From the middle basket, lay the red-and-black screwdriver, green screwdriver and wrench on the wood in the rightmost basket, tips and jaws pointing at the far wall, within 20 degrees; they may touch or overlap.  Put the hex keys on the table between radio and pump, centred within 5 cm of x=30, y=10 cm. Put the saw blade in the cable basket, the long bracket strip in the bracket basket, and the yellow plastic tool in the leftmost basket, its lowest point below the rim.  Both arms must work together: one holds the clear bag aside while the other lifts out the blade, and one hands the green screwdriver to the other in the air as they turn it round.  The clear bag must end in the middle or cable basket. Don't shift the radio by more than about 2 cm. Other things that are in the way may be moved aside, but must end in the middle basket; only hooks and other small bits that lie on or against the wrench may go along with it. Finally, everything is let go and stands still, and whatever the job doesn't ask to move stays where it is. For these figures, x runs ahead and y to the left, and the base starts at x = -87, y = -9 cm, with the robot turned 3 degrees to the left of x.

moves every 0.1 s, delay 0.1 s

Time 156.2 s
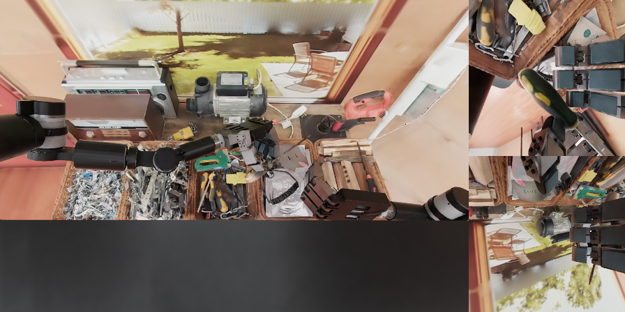C563 R565661310497537593568569475050e631627219 L525658319527567431541557571010e390615313 E500563

R487495496504497499500 L504494502494497498500e500512488
R487495496505497499500 L505494501495497498500e501515485
R489496496504497499500 L504496499494497498500
R489496497503498499500 L504496500495497499500
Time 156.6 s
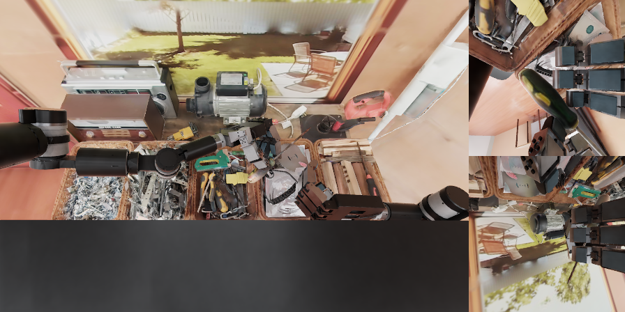C563 R560659308493531595570569483050e629627219 L526655320532561427539561569010e391618309 E500563

R488496497504498499500 L504495500495497498500
R487497497504497499500 L504495501495497498500e502510489
R487497497503497499500 L504496501496498499500e502510489
R487496498504497499500 L504496500495498498500
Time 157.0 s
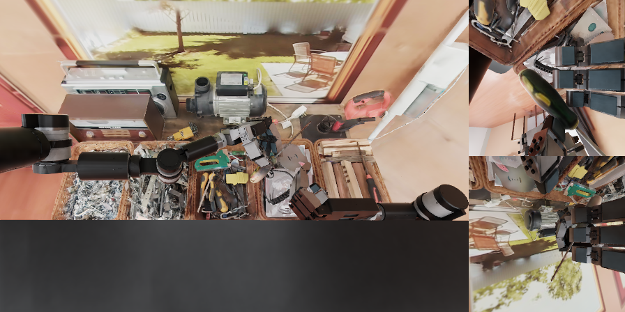C563 R554658307490526596572569489050e628628219 L528654320536556425537565566010e392620307 E500563

R486496498504497499500 L504495501495497498500
R490497498503498499500 L503496501496497499500
R490497498503498499500 L503496500496498499500
R487497497504498499500 L504496500495498498500
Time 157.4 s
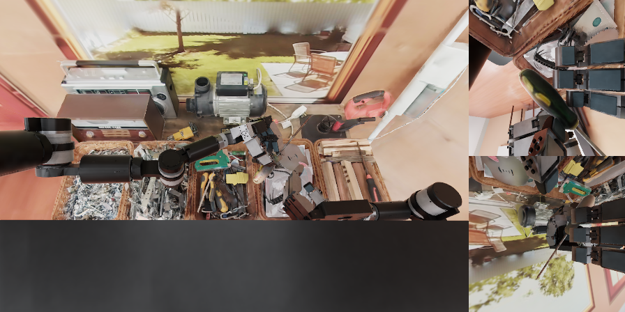C563 R549656306486521597573568496050e626629220 L530652321540549423536569563010e393622306 E500563

R486496497504497500500 L505495501495497498500e504505494
R487497497503497500500 L504495501496497498500
R487496498504498499500 L504495501495497498500
R488497498504498499500 L503496501496497499500
